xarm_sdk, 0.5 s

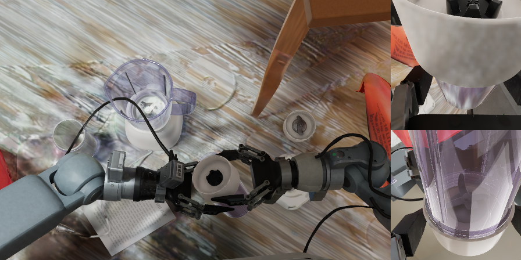R 224 -8 404, 3 100 7, -91 0 41, 87. L 198 -44 349, -18 -98 -11, -92 13 37, 70. Camera 140 31 1333, 19 -2 -98, -10 -99 0
right.set_servo_cartesian([224.0, -8.2, 403.9, 80.1, 65.4, 169.3])
right.set_gripper_position(725)
left.set_servo_cartesian([197.6, -44.1, 349.3, 106.6, -67.4, -26.0])
left.set_gripper_position(584)

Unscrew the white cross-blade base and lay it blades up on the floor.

right.set_servo_cartesian([226.5, -8.4, 404.0, 67.0, 59.0, 173.2])
right.set_gripper_position(387)
left.set_servo_cartesian([201.6, -43.0, 347.0, 100.1, -73.8, -31.2])
left.set_gripper_position(244)
